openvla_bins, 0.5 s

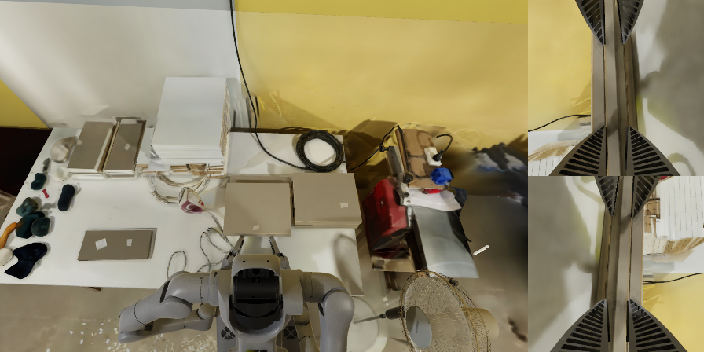R 39 317 1423, -28 -70 65, -5 -67 -74, 24. L -109 314 1423, 32 -69 65, -8 66 74, 24. Camera 1454, 1 -50 -86

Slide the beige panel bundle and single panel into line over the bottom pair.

129 111 138 128 128 128 54 129 112 138 128 128 128 54
